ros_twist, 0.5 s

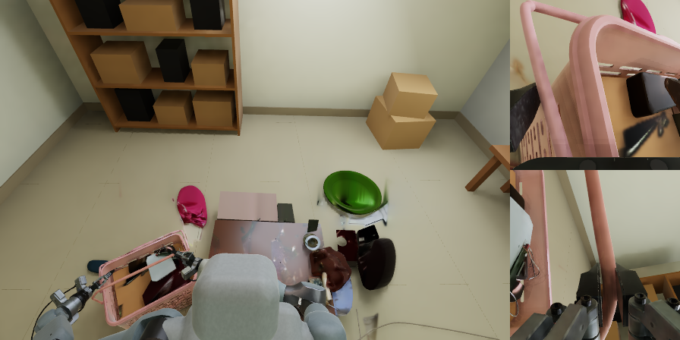R 388 369 211, 37 93 -5, 17 -1 99, 12. L 334 722 51, 84 -16 -51, 24 -74 62, 95. Camera -125 -39 1319, 69 3 -72, 5 -100 0

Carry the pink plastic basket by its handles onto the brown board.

right_twist: {linear: {x: 0.000, y: 0.000, z: 0.000}, angular: {x: 0.00, y: 0.00, z: 0.00}}
right_gripper: {position: 0.000}
left_twist: {linear: {x: 0.014, y: 0.008, z: 0.096}, angular: {x: 0.55, y: -0.14, z: -0.53}}
left_gripper: {position: 0.096}
